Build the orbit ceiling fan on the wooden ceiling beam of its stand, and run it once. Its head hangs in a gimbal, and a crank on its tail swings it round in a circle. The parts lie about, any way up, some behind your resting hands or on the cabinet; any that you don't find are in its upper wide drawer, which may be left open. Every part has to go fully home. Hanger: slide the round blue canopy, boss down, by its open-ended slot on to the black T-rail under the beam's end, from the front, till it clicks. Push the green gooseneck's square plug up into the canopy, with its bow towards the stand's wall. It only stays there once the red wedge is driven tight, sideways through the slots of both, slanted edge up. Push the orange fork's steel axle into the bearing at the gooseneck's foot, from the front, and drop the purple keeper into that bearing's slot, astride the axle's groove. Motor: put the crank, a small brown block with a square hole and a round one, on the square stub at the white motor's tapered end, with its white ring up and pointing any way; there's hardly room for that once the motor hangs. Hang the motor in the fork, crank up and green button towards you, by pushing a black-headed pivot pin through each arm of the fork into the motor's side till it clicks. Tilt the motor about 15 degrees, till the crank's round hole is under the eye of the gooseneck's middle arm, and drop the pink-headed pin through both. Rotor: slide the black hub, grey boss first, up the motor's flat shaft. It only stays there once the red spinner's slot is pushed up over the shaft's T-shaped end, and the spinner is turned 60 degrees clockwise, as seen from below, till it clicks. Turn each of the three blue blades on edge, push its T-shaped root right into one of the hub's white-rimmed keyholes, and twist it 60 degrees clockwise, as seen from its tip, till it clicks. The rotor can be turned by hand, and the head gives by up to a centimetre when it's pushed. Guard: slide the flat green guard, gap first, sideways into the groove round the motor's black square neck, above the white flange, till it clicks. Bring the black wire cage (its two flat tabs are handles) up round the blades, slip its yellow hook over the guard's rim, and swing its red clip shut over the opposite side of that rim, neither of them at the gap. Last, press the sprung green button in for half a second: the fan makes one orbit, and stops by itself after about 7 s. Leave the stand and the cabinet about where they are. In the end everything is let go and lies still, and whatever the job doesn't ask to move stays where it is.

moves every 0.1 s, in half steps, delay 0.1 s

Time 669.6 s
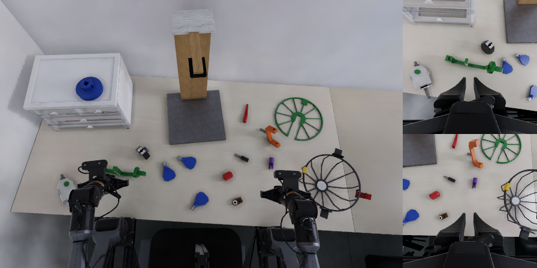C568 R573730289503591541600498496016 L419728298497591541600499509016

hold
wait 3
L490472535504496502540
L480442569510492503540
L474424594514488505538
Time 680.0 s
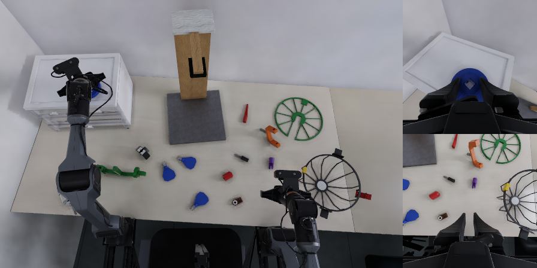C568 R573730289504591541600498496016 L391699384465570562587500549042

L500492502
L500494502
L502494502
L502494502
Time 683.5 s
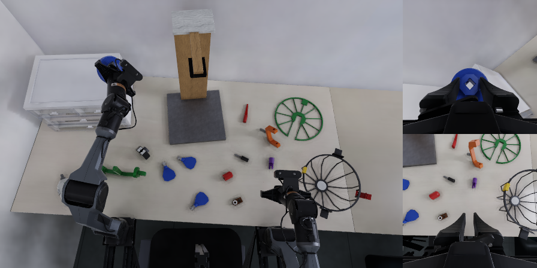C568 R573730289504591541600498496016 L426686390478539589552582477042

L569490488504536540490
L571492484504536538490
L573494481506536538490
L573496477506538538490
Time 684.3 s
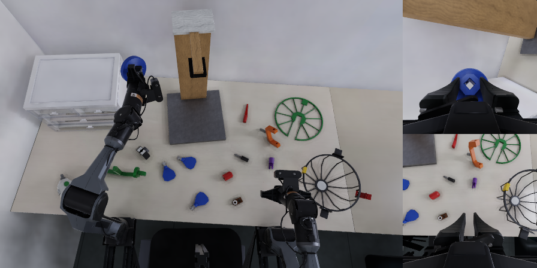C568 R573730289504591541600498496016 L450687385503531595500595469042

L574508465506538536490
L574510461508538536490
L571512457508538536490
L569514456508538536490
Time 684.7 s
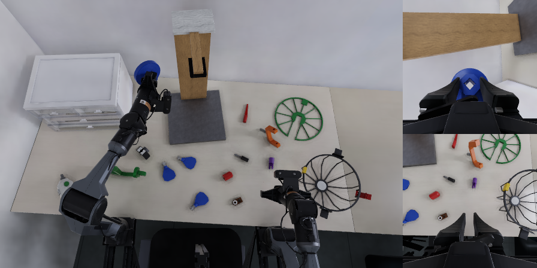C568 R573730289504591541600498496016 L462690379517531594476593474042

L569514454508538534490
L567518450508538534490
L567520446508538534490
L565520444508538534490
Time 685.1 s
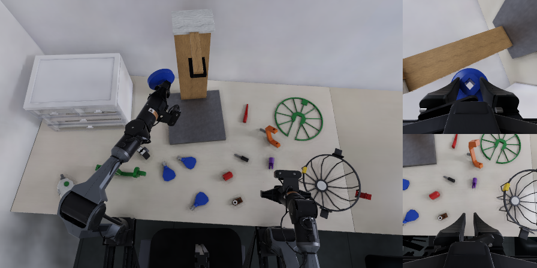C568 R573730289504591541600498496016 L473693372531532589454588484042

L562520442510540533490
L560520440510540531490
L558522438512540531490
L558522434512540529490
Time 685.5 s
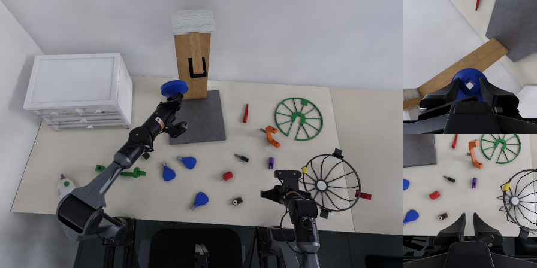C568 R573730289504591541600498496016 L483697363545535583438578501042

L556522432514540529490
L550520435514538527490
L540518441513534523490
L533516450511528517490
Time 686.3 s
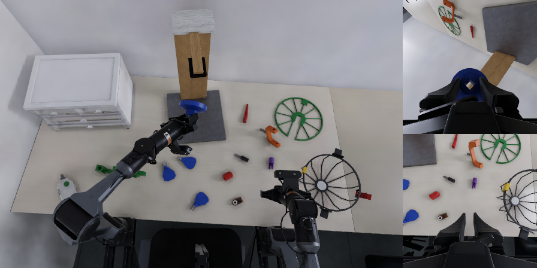C568 R573730289504591541600498496016 L494703349561538570427561530042

L512506473504512506490
L512504475504510504490
L511504477502510504490
L511504477502510504490
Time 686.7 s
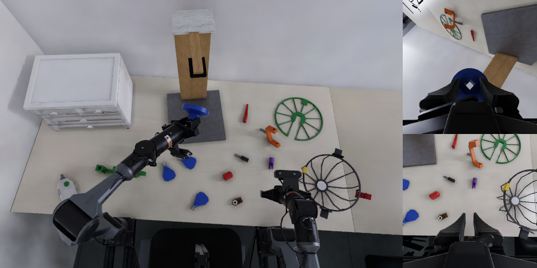C568 R573730289504591541600498496016 L496704346563538567427558536042

L511504477500508502490
L507502482500506502490
L503500486
L501500490
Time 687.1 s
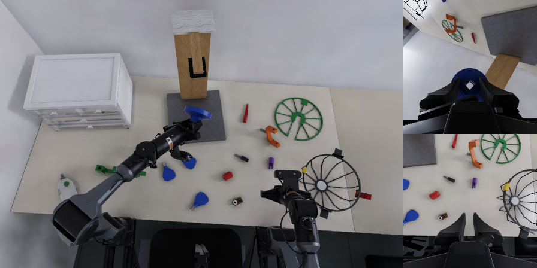C568 R573730289504591541600498496016 L497705344565539565427556539042

L501500492
L500500492
L500500492
L500500492
L500500492
L500500492
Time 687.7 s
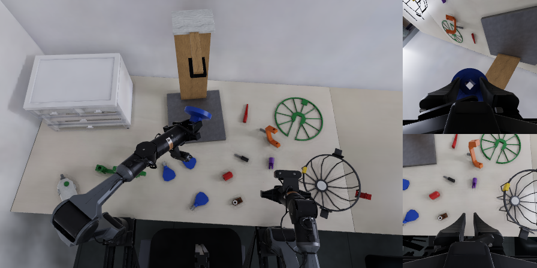C568 R573730289504591541600498496016 L497705344565539565427556539042

L502500494
hold
hold
hold
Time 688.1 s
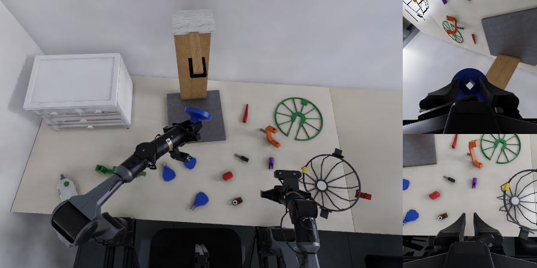C568 R573730289504591541600498496016 L497705343565539565427556539042

hold
R488490527510500505540 L509504483504510504490
R475480554523498511540 L518510467509520509490
R470474568529498512526 L522512461513524511490
R461466577533498516506 L526506464517526513490
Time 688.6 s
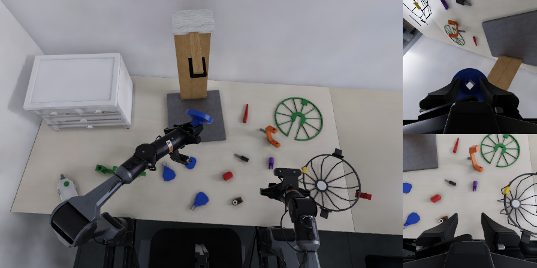C568 R571728295501588547600500497055 L499706339569540561429553546042

R457460579535500518500 L528498470519526513490
R458462571531500518500 L527494476519524511490
R456458569533500520500 L529486482521524509490
R454454569533500522500 L533478490525526510490
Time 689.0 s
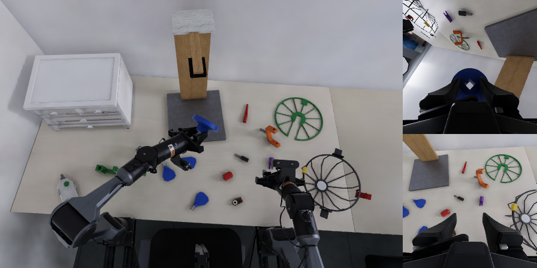C568 R566724304495580559600508497056 L503706335574539555433546558042

R458456563531500520500 L532476496523522509490
R452448567534500524500 L537462510528522506490
R446440571538500528500 L543452521532524506490
R440428574542500531500 L548434537540526505490
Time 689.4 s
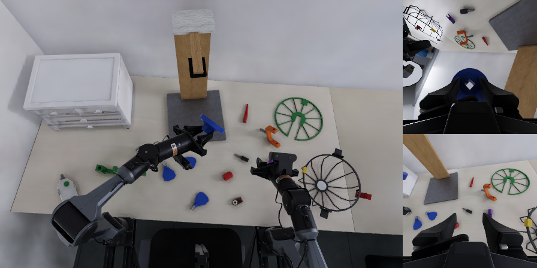C568 R559716316486567573598521500056 L509700334580533549441534574042

R438422572542502535500 L551422547544526503490
R440418564540502536500 L544420555546522501490
R442418560540502538500 L538420556548520501490
R443416552540502538500 L531424554548518501490
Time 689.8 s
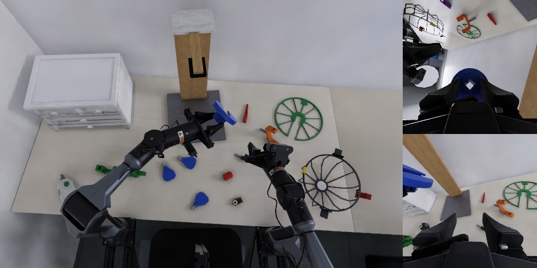C568 R549706327477547585593538505056 L518686342587521544453515587042

R447416547539500540500 L529426552550518503490
R448412539539500540500 L525430549550516503490
R448412533537498542500 L521432547550514503490
R450412527535498542500 L512458533534508502490
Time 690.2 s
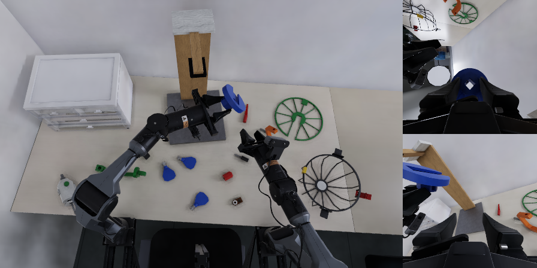C568 R541695334470525592583554513056 L523674349592510538463491592042

R453414521533498542500 L503480522518504503490
R469436512526498528500 L499496514508500501490
R476442507524498527500 L499502512
R476446503522498527500 L499502514
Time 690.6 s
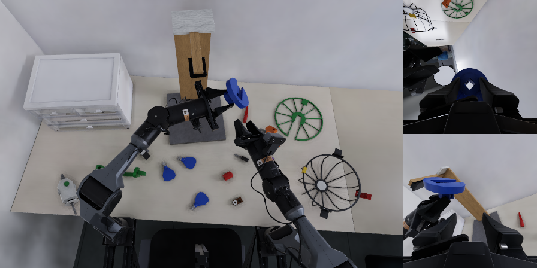C568 R535685338467506594572566521056 L524671350593508537465484592042

R476448501522496525500 L499502514
R482458501517498519500 L497502514
R486462501513498519500 L497500512
R488466499513498515500 L497500512
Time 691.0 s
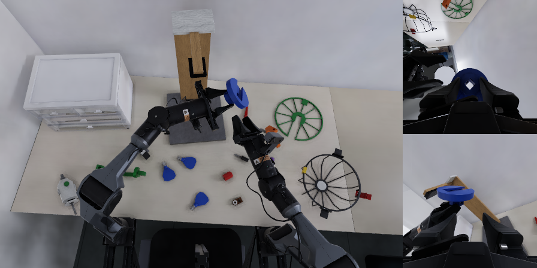C568 R532679338465495594565571528056 L524671350593509537465483592042

R490466497513498515500 L497500512
R490468497513498515500 L497500512
R490470497511498513500 L497500512
R490470497511500513500 L497500512
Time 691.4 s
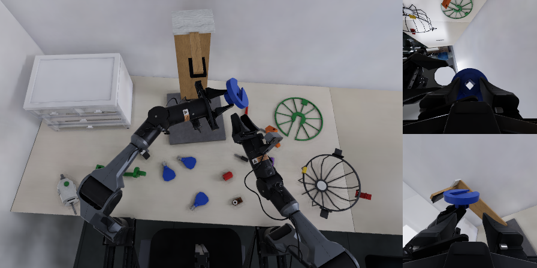C568 R531676338465488593559574532056 L524671350593508537465483592042

R490470497511500513500 L499500510
R494476496509500509500 L499498508
R498482496506500506500 L500496504
R498488496506500504500 L500496504
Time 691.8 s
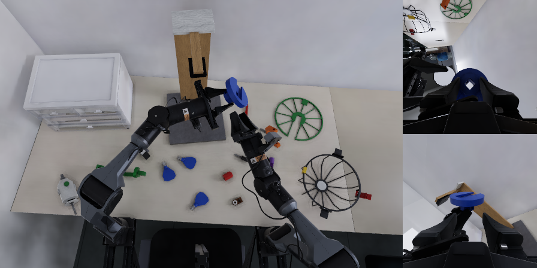C568 R530674339466484593556576533056 L524672351592508537465483592042

R498488496 L500496504
R498490496 L500496502
R498492496 L498496502
R498492496 L498496502
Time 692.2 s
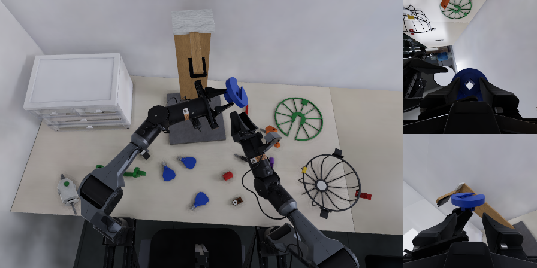C568 R530673339466483593556576534056 L524672351592508537465483592042

R498492496 L500496502
R498492496 L500496502
R498492496 L498496502
R498492496 L498496502
R498494498 L500496502
R500496498 L500496502
L500496502
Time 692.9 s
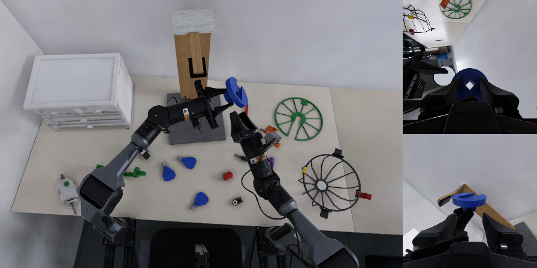C568 R529672338466482592555576535056 L524672351592508537465483592042

L500496502
L500496502
L500496502
hold
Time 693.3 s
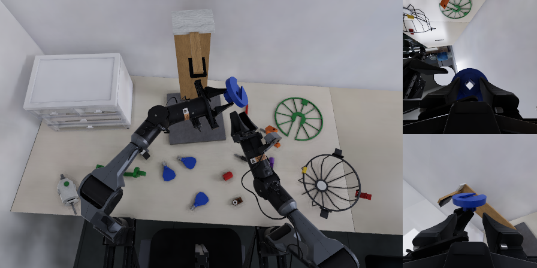C568 R530672338466481592555576536056 L524672351592508537465483592042

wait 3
R493498516
R486494535500500498500
R483490545
R483488543
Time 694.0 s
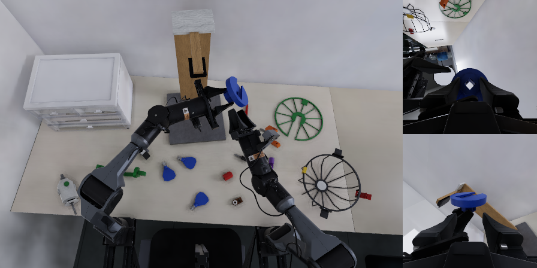C568 R527672342466482592554576535056 L524671352593508537465483592042

R490492531
R494492526
R496492526
R496492526
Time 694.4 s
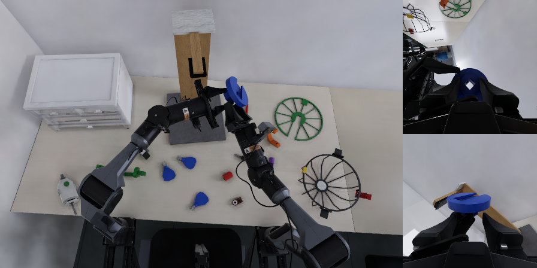C568 R525671346466481592554576536056 L524671352593508537465483592042

R497494520
R497496516
R497496518
R497496520
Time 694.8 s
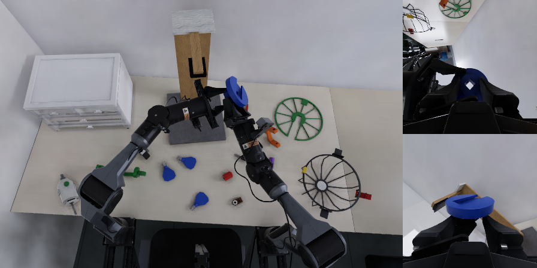C568 R524670349466481592554576536056 L524671352592508537464483592042

R497498520
R497500516
R499502512
R500502508
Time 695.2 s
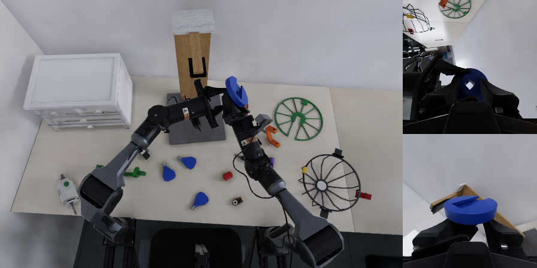C568 R523669352466480592554576536056 L523671352592508537464483592042

R502504506498502494500
R502504506498502494500
R502504504498500494500
R502504504
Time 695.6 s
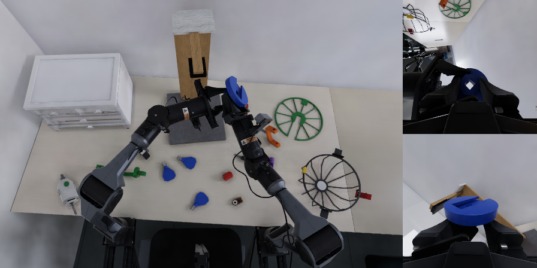C568 R523669352466480592554576536056 L523671352592508537464483592042

R502504504
R502504504
R502504504
R502504504
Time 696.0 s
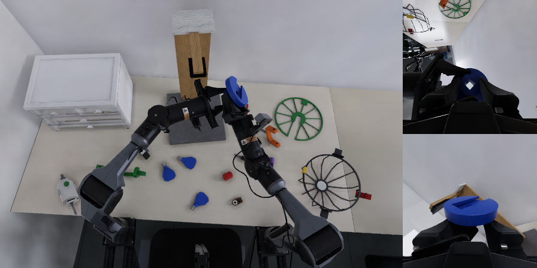C568 R523669352466481592554576536056 L523671352592508537464483592042

R502504504
R500504502
hold
hold
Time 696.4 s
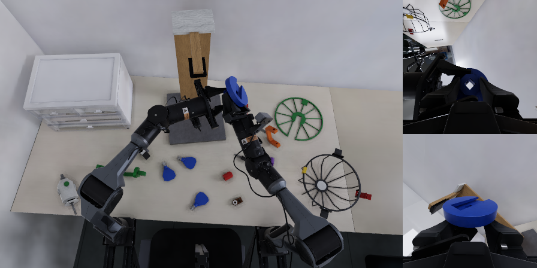C568 R524669352466481592555575536056 L523672352592508537464483592042

R500502500500500500460
R500502500500500500460
R500504500502502494460
R500504500502502494460
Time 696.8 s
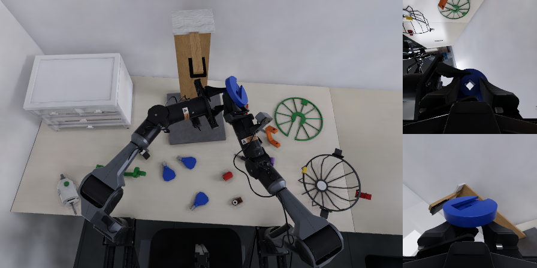C568 R523669352466482592553577535046 L523672352592508538464481592042

R500502500502502494460
R500502500501502492490
R500504500503502492490
R500504500503502492490
R500502500504502494490
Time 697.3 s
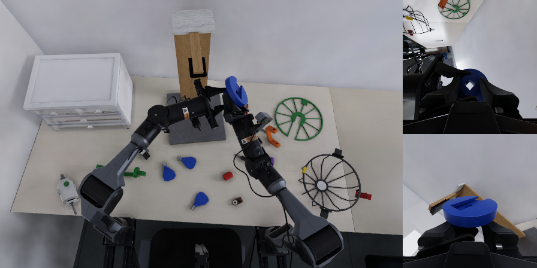C568 R523669352466482592553577535046 L523672352592508538464481592042

R500504500504502494490
R500502500503502492490 L500500500498500500518
R500502500503502492490 L500500500498500500518
R500502500503502492460 L500500498498500500514
R500504500502502496460 L503498492
R500504500502502496460 L505496490506504502500
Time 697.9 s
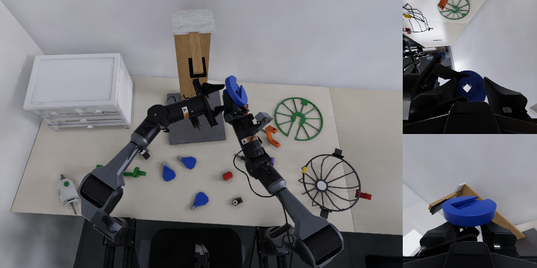C568 R523669352466482592554576536042 L522672354591509540462485591058

R500504500502502496460 L505496490506504502500
R500504500 L505496490506504502500
R500504500 L505496490506504502500
R500504500 L505496490506504502500
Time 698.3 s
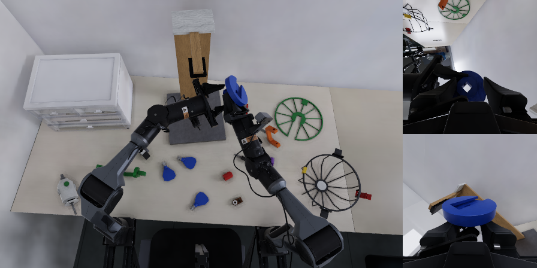C568 R523669352466481592555575536042 L522672354591509540462485591058

R500504500 L495496486506504502500
R500506500 L485496483506504502500
R500504500 L468496476506504502500
R502504500 L454496471504504502500
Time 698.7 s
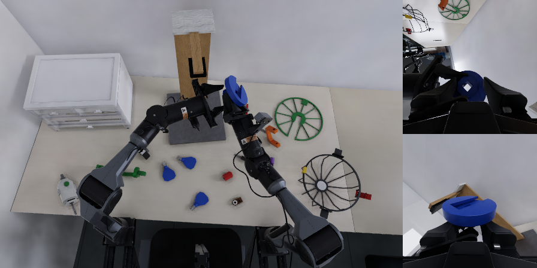C568 R523669352466481592556575536042 L520672352592509539462485591058

L444492471502502498500
L440496476498500498500
L441488484491492491500
R502492498 L441482490485488487500
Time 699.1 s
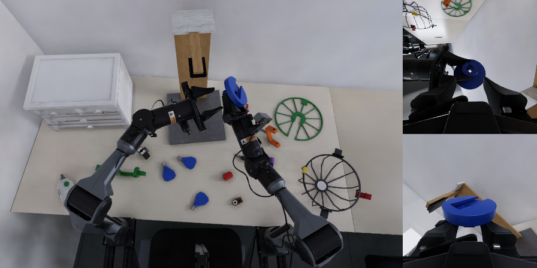C568 R523671353466483592557575535042 L513667347592505538463486592058

R502488498 L440476498477482479500
R502488498 L438474502470478474500
R485482485507490492490 L438474504468478472500
R470478470513480479490 L436476508468476470500
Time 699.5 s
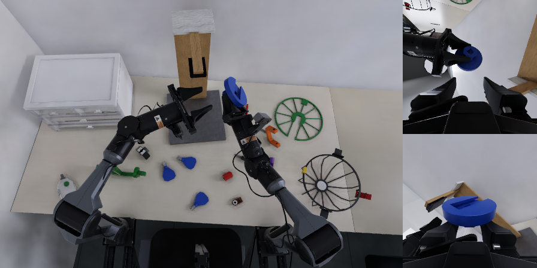C568 R523671352465484592557574535042 L503656342589495546455505589058

R461480460516474469490 L434480508468476470500
R463482452518474465490 L432484506468476470500
R465484452518474465490 L432490504466478468500
R465486454518476463490 L432492502466480468500
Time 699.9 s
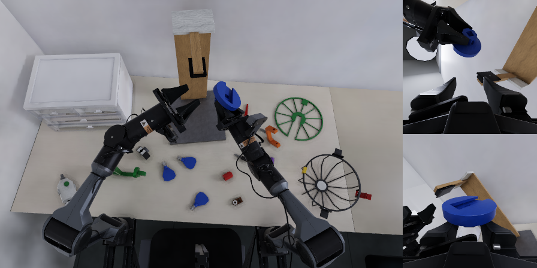C568 R516672348450486586564561547042 L494649340583486555450526582058

R465484458520478465490 L432496502468482468500
R463480458522478465490 L432498500468482466500
R461472460524478466490 L434504498468482466500
R459462460526478466490 L434510498468484466500
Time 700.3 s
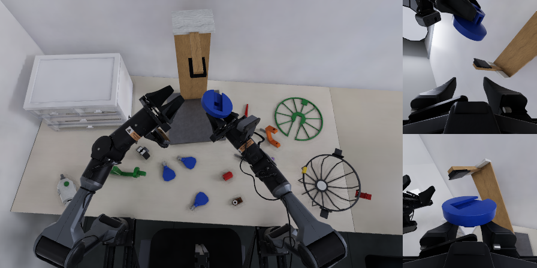C568 R509674341435493575568538562042 L482642337573478565452552571058

R462458464528480466490 L434516502468484466500
R464458466528482468490 L434520506468484464500
R470460474524484472490 L437524512468482466500
R475462480522488475490 L437528516466482466500
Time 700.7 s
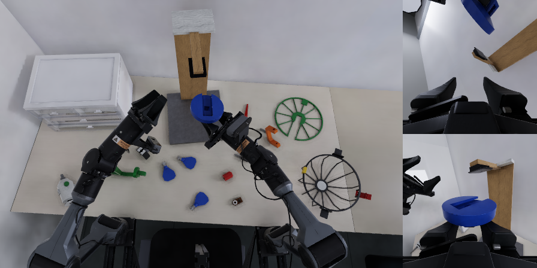C568 R504671337427498568567516573042 L473640334564473572461569561058

R483462489517492481490 L437532522466482466500
R490464499511494487490 L437536524466482466500
R494464506506498494490 L438540530464480468500
R495464512 L438544534464480468500
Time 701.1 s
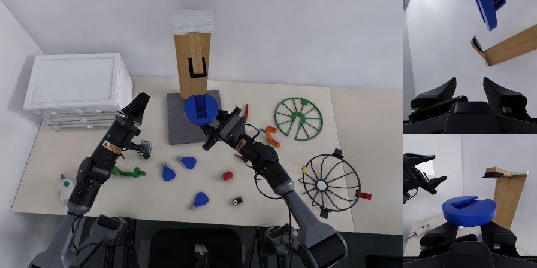C568 R500667336422502563563500578042 L462640334550472582476586544058

R501470510 L440550536462480468500
R504476508 L442558534462482468500
R506482506500504506490 L444564532462482468500
R506482506500504506490 L446566527462484468500
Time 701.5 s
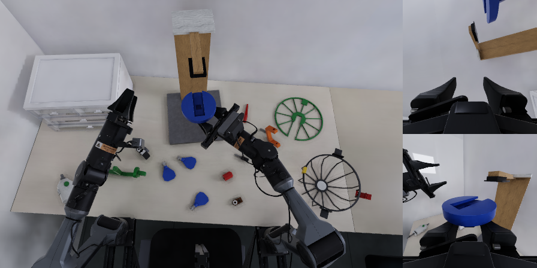C568 R499666336422502562562499578042 L453644337538478590492596527058

R506482506500504506490 L447566523462484468500
R506482506 L447568521462482468500
R506482506 L447568519464482468500
R506482506 L445570517466482468500
